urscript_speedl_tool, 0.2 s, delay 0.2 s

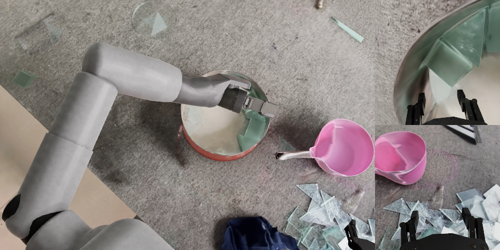R 451 933 14, 35 57 74, 90 0 -43, 72. L 145 1041 434, 18 89 42, -35 45 -82, 55. Camera 1080, 0 95 30, 100 0 0

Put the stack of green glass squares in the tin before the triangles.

speedl(in_tool([0.000, 0.000, 0.000, 0.00, 0.00, 0.00]), a=5) # right
rq_move(0) # right
speedl(in_tool([-0.007, -0.002, -0.158, 0.01, 0.01, -0.01]), a=5) # left
rq_move(0) # left
